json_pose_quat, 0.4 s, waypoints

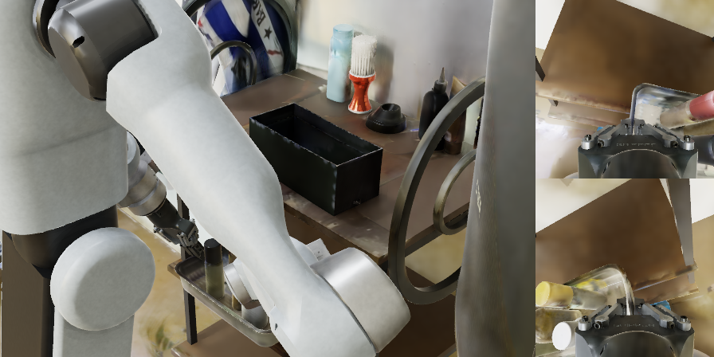R 324 -126 164, 46 32 -83, -15 -89 -43, 11. L 304 121 162, 50 -15 -85, 19 -94 28, 6. Camera -340 -889 1056, 53 67 -52, 78 -62 0
{"right": {"position": [0.324, -0.126, 0.164], "rotation": [0.197, -0.948, 0.125, -0.218], "gripper": 0.011}, "left": {"position": [0.304, 0.121, 0.162], "rotation": [0.114, 0.954, 0.128, 0.245], "gripper": 0.006}}

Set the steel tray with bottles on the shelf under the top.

{"right": {"position": [0.379, -0.065, 0.059], "rotation": [0.201, -0.945, 0.116, -0.228], "gripper": 0.000}, "left": {"position": [0.360, 0.183, 0.058], "rotation": [0.111, 0.951, 0.129, 0.257], "gripper": 0.000}}
